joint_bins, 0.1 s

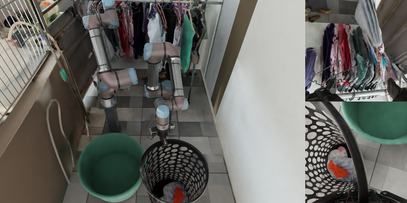R joints 98 -98 -117 -44 91 -97, -543 -216 522, -19 -4 -98, 95 26 -20, 10. L joints -68 -45 -80 -87 83 13, 255 197 1125, 82 19 -54, -15 98 11, 88. Camera -1287 -153 1696, 71 1 -71, 1 -100 0

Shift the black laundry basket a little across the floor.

128 128 128 129 128 128 0 128 128 128 128 128 128 255
